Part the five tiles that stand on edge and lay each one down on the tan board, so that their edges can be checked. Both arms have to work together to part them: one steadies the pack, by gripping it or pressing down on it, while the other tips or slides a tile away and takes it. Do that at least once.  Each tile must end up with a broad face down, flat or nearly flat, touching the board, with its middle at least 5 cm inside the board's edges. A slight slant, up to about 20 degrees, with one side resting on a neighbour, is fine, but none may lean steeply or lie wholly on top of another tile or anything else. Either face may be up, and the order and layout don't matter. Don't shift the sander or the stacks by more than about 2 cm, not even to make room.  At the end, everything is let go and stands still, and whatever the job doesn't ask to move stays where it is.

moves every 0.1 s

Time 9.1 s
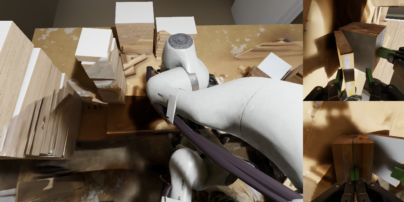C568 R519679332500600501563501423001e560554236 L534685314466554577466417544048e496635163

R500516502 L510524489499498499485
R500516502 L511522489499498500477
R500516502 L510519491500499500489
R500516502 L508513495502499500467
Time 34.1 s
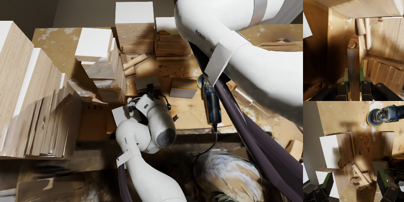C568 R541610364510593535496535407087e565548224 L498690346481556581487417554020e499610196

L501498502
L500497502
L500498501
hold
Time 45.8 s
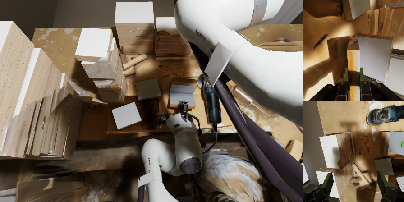C568 R541610364510593535496535407087e565548224 L539692326506556583503417555020e500613182

L504502500
L502497496
L500492492
L494486486499499500490
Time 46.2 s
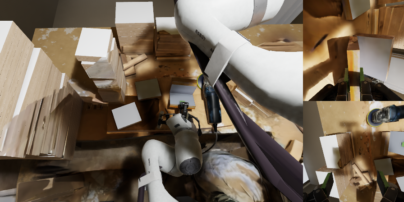C568 R541610364510593535496535407087e565548224 L539692326506556583504417555020e500613182

L488480480
L470476474499497501490
L454473470499495501490
L441480471499493501490
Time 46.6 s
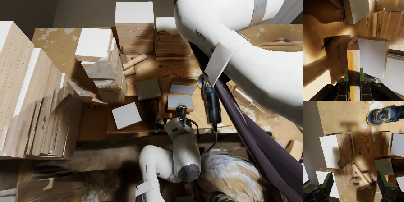C568 R541610364510593535496535407087e565548224 L534689320505555583502417555020e498610176

L434487475499493501490
L438495481499493501490e488466491
L445500486499494501490
L456501489498494500490
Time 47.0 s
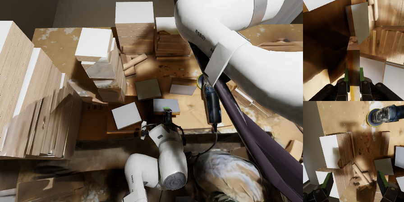C568 R541610364510593535496535407087e565548224 L520688316499555584500416555020e496604172

L465500490498495499490
L477501492499496499490
L486502492499497498490e497493498
L492501493
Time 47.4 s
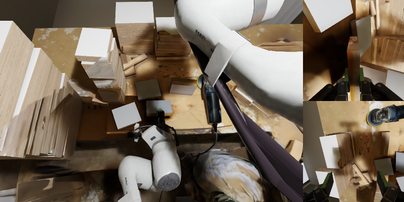C568 R541610364510593535496535407087e565548224 L511690315495556583499417556020e496602172

L496499494
L496496496
L496494497
L496494497
L496494497
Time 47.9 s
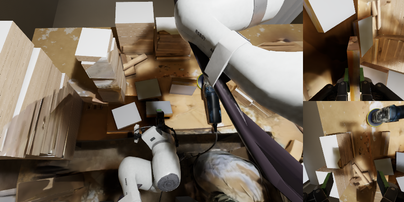C568 R541610364510593535496535407087e565548224 L511690314494556583498417556020e496602172

L496495497
L497496497
L499497497
L500499497
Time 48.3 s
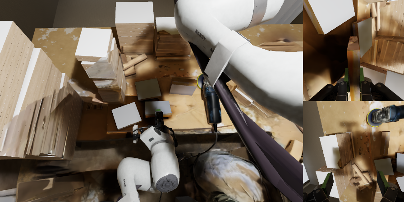C568 R541610364510593535496535407087e565548224 L510689314495556583497417556020e495601172

hold
hold
hold
L500500502
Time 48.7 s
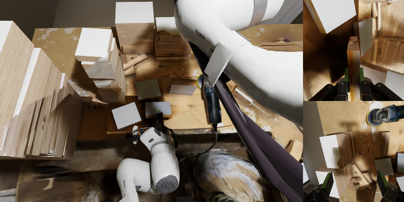C568 R541610364510593535496535407087e565548224 L510689313495557582496418556020e495600171

L500500502
L500500502
L500500502
L500500502
L500500502
L500500502
L500500502
L500500502
L500500502
L500500502
hold
L499507502
L498514503
L498517501500500500514
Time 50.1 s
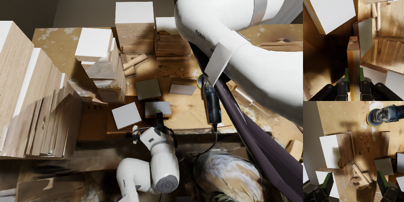C568 R541610364510593535496535407087e565548224 L510690313494556582497417556020e495601171

L499518499
L501518500500500500512
L503518501500500499505
L504518501500500499504
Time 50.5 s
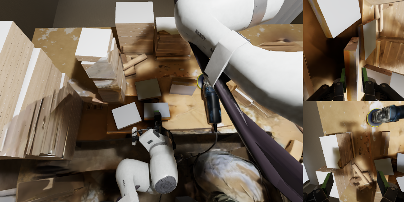C568 R541610364510593535496535407087e565548224 L509694312494556582497417556032e496603172

L505519502
L505516498
L506513493
L506509479
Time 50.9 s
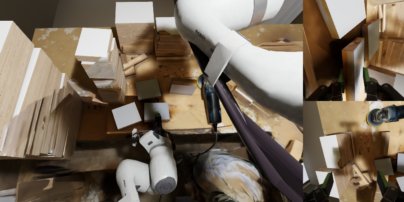C568 R541610364510593535496535407087e565548224 L509697311494556583498417556037e496605171

L506506466
L505499460
L501493458
L503485472
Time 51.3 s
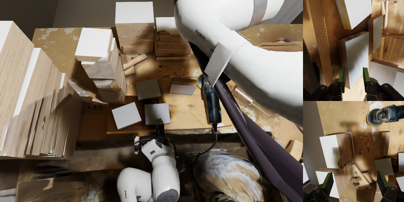C568 R541610364510593535496535407087e565548224 L512696302495556583497417556037e494607162

L506482486500499500500
L518478508500501500500
L528475526
L539477545498503500495
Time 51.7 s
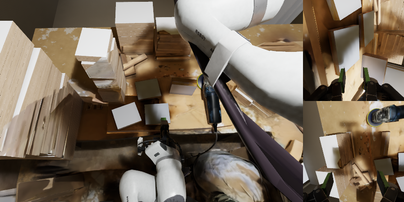C568 R541610364510593535496535407087e565548224 L517687303497554584497416554037e492608157

L548479559497505501495
L549486570497507502494
L547491577497507502500e524499578
L542496573496507502500e519501575
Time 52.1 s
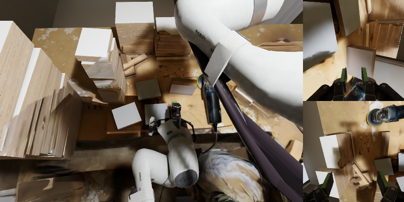C568 R541610364510593535496535407087e565548224 L529679322500553585500415553031e497607171

L539499565496507501500
L535505551496506501500
L531508541496506501500
L526510532497505501500
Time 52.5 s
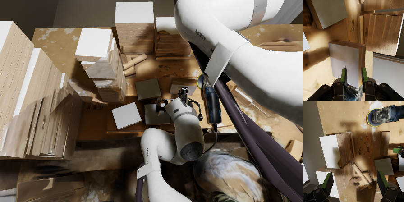C568 R541610364510593535496535407087e565548224 L536677337503554584502416554031e499608186

L522510527497504501500
L518512522498503501500
L515513518498503501500
L511512513
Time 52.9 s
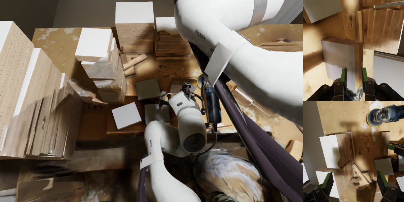C568 R541610364510593535496535407087e565548224 L540679343505555584504416554031e500611192

L508510509
L506507506
L506505505
L506504505
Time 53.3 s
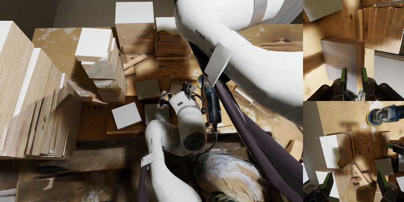C568 R541610364510593535496535407087e565548224 L541680344505555584505416555031e500612194

L504504505
L503503504
L501501502
hold
